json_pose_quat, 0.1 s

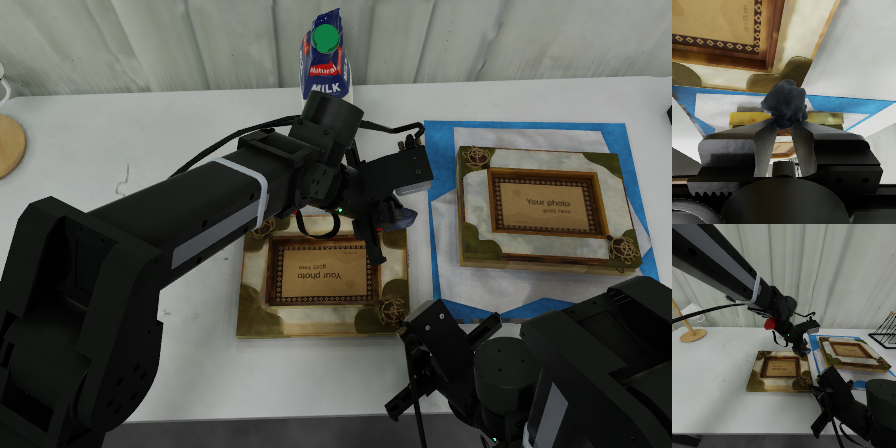R 332 -75 30, 66 55 -51, -64 77 0, 0. L 481 -63 69, 17 -62 -77, 98 21 5, 13. Camera 152 -5 702, 44 3 -90, 3 -100 -2
{"right": {"position": [0.332, -0.075, 0.030], "rotation": [0.463, -0.296, 0.818, 0.169], "gripper": 0.000}, "left": {"position": [0.481, -0.063, 0.069], "rotation": [0.280, 0.595, 0.727, -0.196], "gripper": 0.013}}

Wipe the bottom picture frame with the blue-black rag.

{"left": {"position": [0.481, -0.062, 0.066], "rotation": [0.283, 0.597, 0.725, -0.194], "gripper": 0.000}}
